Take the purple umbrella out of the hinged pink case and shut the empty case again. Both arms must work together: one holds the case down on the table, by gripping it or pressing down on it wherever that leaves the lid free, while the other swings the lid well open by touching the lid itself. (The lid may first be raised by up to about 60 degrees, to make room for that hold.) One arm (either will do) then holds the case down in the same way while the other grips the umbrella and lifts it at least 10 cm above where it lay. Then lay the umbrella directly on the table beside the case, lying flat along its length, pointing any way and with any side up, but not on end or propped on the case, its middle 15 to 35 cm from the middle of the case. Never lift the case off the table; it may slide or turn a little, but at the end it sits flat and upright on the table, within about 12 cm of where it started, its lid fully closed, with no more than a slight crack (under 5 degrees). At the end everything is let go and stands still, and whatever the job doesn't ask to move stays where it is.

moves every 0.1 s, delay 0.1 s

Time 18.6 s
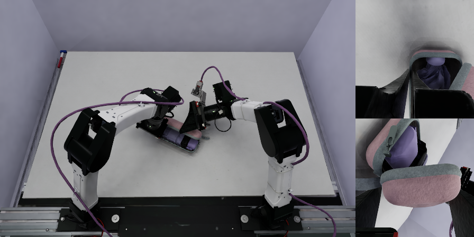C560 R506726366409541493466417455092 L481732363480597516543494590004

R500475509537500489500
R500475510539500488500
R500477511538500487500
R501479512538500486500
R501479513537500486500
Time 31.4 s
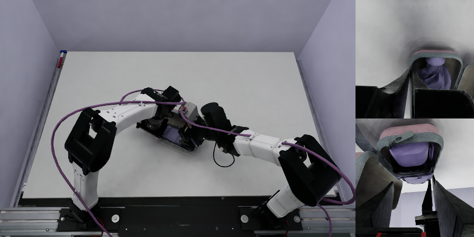C560 R505723360429558540450497414057 L481732363480597516543495590004

R502518498496500496500
R503517498496500497500
R502516498496500497500
R502515498496500497500
R503516498495500497500
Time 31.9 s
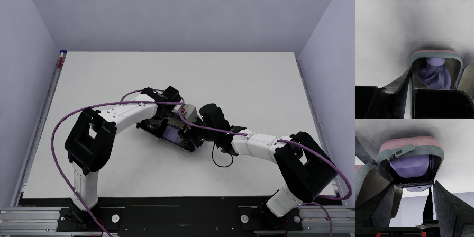C560 R506726360430561539449497414057 L481732363480597516543495590004

R503514497496500497500
R502512497496500498500
R502510496496500498500
R502510497496500498500
R502510497496500498500
R502510497496500498500
R502509497496500498500
R502509497496500498500
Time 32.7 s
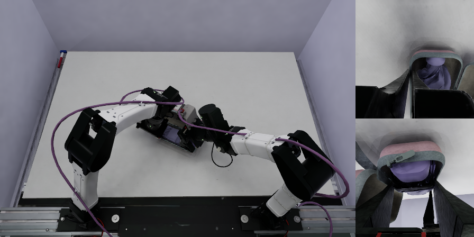C560 R506728360431562538449496414057 L481732363480597516543495590004

R502508497497500498500
R502508497497500498500
R502507497497500498500
R502507497497500499500
R503507497497500499500
R502507497497500499500
R502507496497500499500
R502507496497500499500
R502507496497500499500
R502507497497500498500
R502507496497500498500
R502507497497500499500
R503507497497500499500
R503507497497500499500
R502507496497500499500
R501507496497500499500
R502507496497500498500
R502507496497500499460
R503507497497500499460
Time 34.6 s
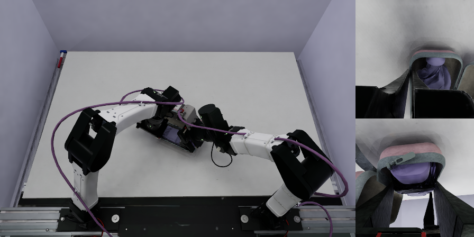C560 R506728360431562538449496414055 L481732363480597516543495590004

R503507497497500498460
R502507497497500498460
R502507496497500498460
R502507497497500498490
R503507497497500499490
R503507497497500498490
R503507497497500498490
R502507496497500498490
R502507497497500498490
R502507497497500498490
R503507497497500498490
R503507497497500499490
R503507497497500498490
R502507497497500498490
R502507496497500498490
R502507497497500498490
R503507497497500498490
R503507497497500498490
R503507497497500499490
R502507497497500498490
R502507497497500498490
R502507496497500498490
R503507497497500498490
R503507497497500498490
R503507497497500498490
R502507497497500498490
R502507497497500499490
R502507497497500499490
R502503497497500499490
R502500497497500499490
R501492498497500499490
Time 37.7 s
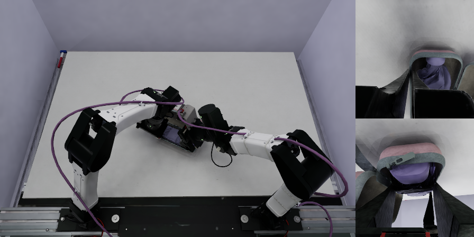C560 R506728360431562538449496414052 L481732363480597516543495590004

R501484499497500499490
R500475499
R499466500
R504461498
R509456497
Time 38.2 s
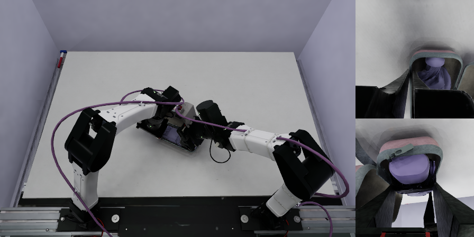C560 R506726360434566535449494414052 L481732363480597515543495590004

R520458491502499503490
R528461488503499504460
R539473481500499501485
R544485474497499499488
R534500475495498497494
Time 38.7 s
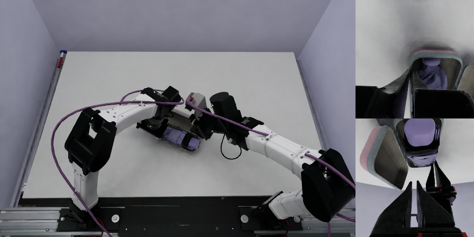C560 R513709359431560540448498415003 L481732362480597515544495590004

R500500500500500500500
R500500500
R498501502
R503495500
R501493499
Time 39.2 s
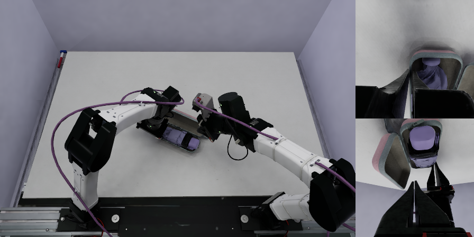C560 R517708357432561540448498415000 L481732362480597515544495590004

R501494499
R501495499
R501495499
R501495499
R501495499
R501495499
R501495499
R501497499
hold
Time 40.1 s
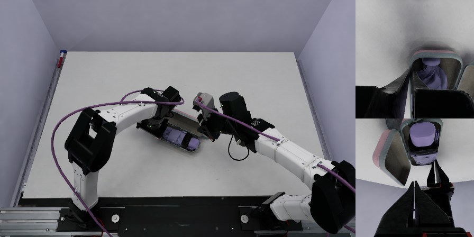C560 R517706357431560541448498415000 L481732362480597515544495590004

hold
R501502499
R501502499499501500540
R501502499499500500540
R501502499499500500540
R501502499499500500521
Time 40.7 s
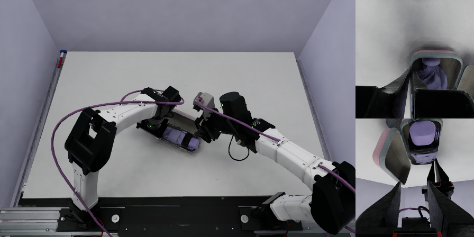C560 R517706357431559541448499415039 L481732362480597515544495590004

R501502499499500500516
R501502499499500500509
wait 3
R497504500500500500500
R494506501501499501500
R485511503503498503500
R477516504505496504500
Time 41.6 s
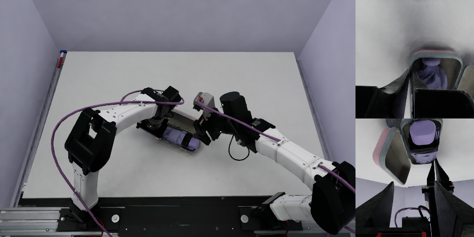C560 R517706358430559542448499415057 L481732362480597515544495590004

R471523505505496505500
R467525505504495505500
R473525505503496504500
R479524506501498502500
R487524503499499500500
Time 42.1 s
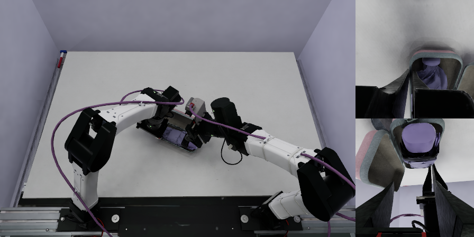C560 R510714359427555540452500412057 L481732362480597515544495590004

R491526501497500499500
R494526498496500498500
R496526497495500497500
R497525495495500497500
R497523495496500497500
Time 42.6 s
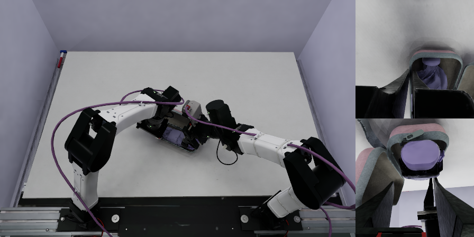C560 R508721360428558538452497412057 L481732362480597515544495590004

R497519495497500497500
R498519495497499497500
R499521494496500496500
R501524493495500496500
R502525493495500495500
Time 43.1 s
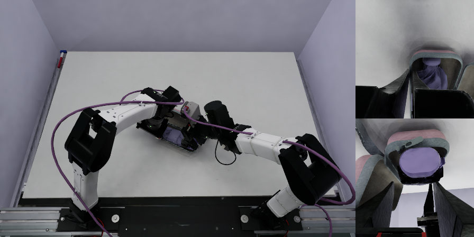C560 R507723360427558537453496412057 L481732362480597515544495590004

R503525493494500494500
R504524493495501494500
R504523493495501494500
R505522493495501494500
R505521493496501494500
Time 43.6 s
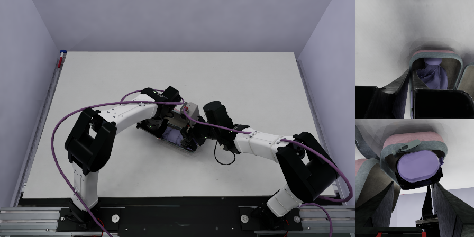C560 R506725360426558535454495411057 L481732362480597515544495590004

R505521493496501494500
R505521494496501494500
R505521493496501494500
R505521494496501494500
R505521494496501494500
R505521493496501494500
R505521494496501494500
R505521493496501494500
R505521494496501494500
R505520494496501494500
R505520494496501494500
R505521493496501494500
R505520493496501494500
R505520494496501494500
R505520494496501494500
R505520494496501494500
R505520493496501494500
R505520493496501494500
R506519494496502494500
R507518495496502494500
R507517495496502494500
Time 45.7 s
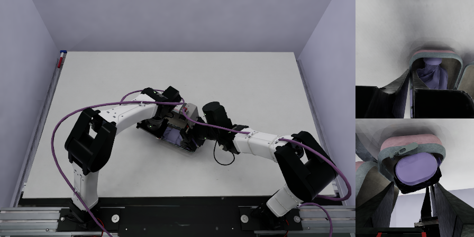C560 R506725359426559534455494411057 L481732362480597515544495590004

R507517495496502494500
R506513496497502495500
R506510496498502496500
R505500497500502497500
R504491497502502499500
R502484496504502500500
R500478495505502502500
R498481494505502502500
R496486493504501502500
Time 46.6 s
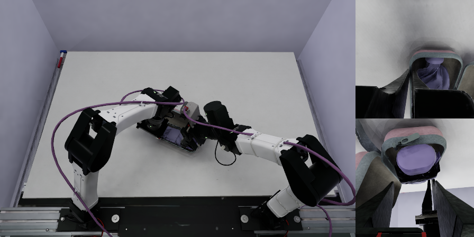C560 R507722360427557537453497412057 L481732362480597515544495590004

R497494494
R499497496
R499497497
R499496498
R499496498
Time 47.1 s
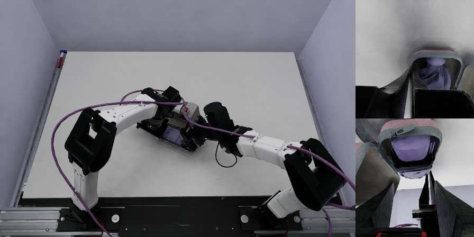C560 R506720359427556538453499412057 L481732362480597515544495590004

R499496498
R499496497
R499496498
R498496498
R498497498
R498497498
R498497498
R498497498
R498497498
R498497498
R498497498
R498497499
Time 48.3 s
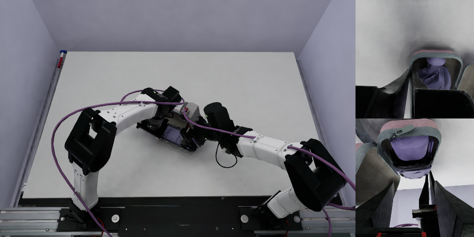C560 R506720358427556539452499412057 L481732362480597515544495590004

R499497500
R499497501
R499498501
R499497501
R499498501
R499498501
R499498501
R499498501
R500498502
R500499503
R501501505500500500500
R501503507
R501507507499499499500
R501512506497499498500
R501517505496499497500
R501519505496499497500
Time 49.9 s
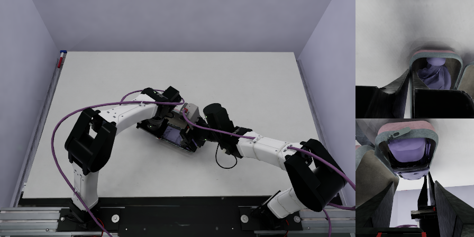C560 R506721358427557538452498412057 L481732362480597515544495590004

R501517505496499497500
R501515505497499498500
R501513505497499498500
R502515504496499498500
R502516503496499497500
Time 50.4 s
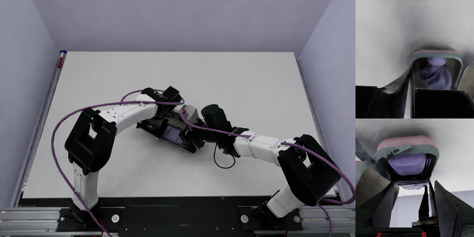C560 R506725358429560537452496412057 L481732362480597515544495590004

R502517501495499497500
R502516500495498497500
R502515500495498497500
R502513500496498497500
R501511499496498498500
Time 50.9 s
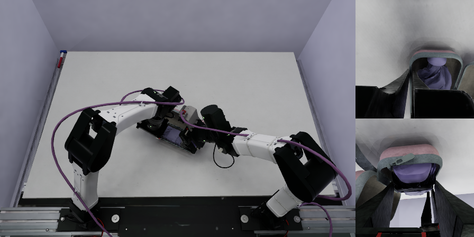C560 R507728358430562536451496413057 L481732362480597515544495590004

R501509499497498498500
R500508499497498498500
R500508499497498498500
R500508499497498498500
R500508500497498498500
R500508500497498498500
R500507500497498498500
R500504500498498499500
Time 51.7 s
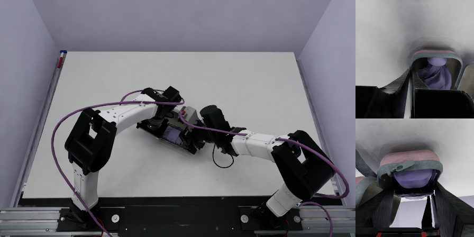C560 R507730358431563535451495413057 L481732362480597515544495590004

R500504500
R500504500
R500504500
R500504500
R500504500
R500503500
R500503500
R501503499
R501503499
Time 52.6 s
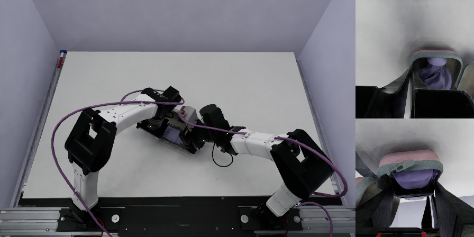C560 R507730358430563534452494412057 L481732362480597515544495590004

R502503499
R502503499
R502503499
R502503499
R502503499
R502503499
R502503499499500499460
R502503499499500499460
R501503499499501499460
R502503500499501499460
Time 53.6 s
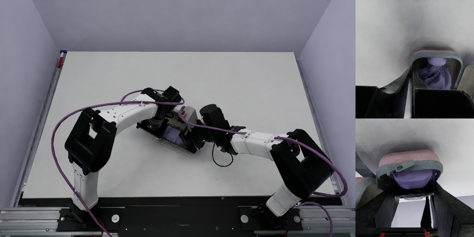C560 R507730358430563533453494412053 L481732362480597515544495590004

R502503500499501499460
R502503500
R502503500
R502503500
R502503500
R502503499
R502503500
R502503500
R502502500
R502500500
R501497500
R501490501
R501482502
R501476503
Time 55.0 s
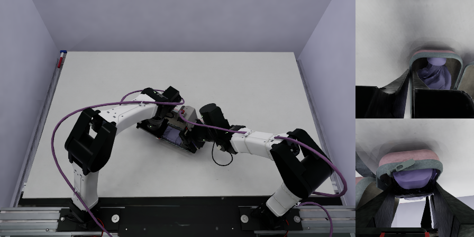C560 R507730358430564532453493412053 L481732362480597515544495590004

R500470504
R500469505503501501490
R499467506504501502490
R498468506506501504490
R498470507506501504490 L498500501
